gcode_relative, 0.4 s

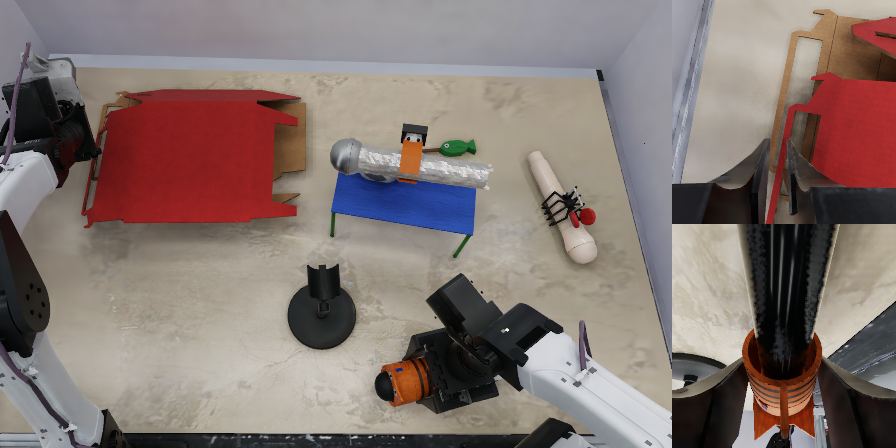R 125 -144 41, -3 16 -99, -96 -26 -1, 60. L 528 438 67, 73 19 -66, 22 -97 -4, 13. Camera 13 10 862, 41 -3 -91, 0 -100 3

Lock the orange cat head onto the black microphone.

T1 G91 G1 X-0.4 Y0.2 Z-0.3 A0.1 B0.3 C0.1 S40.0
T2 G91 G1 X0.5 Y0.6 Z-0.1 A0.0 B-0.3 C0.2 S11.8
